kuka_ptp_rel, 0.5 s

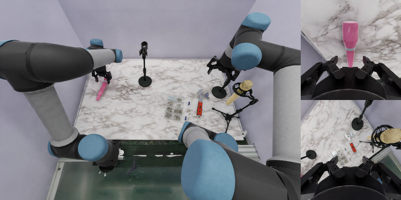R joints -205 -118 116 -89 -90 17, 327 -310 321, 1 0 -100, -67 -74 0, 85. L joints -186 -65 103 -105 -87 7, 498 400 58, -38 9 -92, -24 -97 0, 85. Camera -105 45 851, 49 -1 -87, -1 -100 0

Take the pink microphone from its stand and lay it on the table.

L: PTP_REL {A1 -0.01, A2 -2.37, A3 -1.71, A4 4.08, A5 0.00, A6 -0.01}
L: GRIP(85.0)
